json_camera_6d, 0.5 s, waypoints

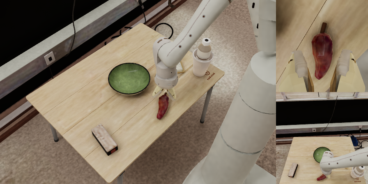R 119 24 1229, 0 63 78, 98 14 -11, 74. Camera 1027, 0 -63 -78
{"arm": {"position": [0.119, 0.024, 1.229], "rotation": [0.174, -0.769, 0.616, 0.985, 0.136, -0.108], "gripper": 0.074}}

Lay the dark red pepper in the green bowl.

{"arm": {"position": [0.120, 0.047, 1.254], "rotation": [0.173, -0.764, 0.622, 0.985, 0.134, -0.109], "gripper": 0.060}}
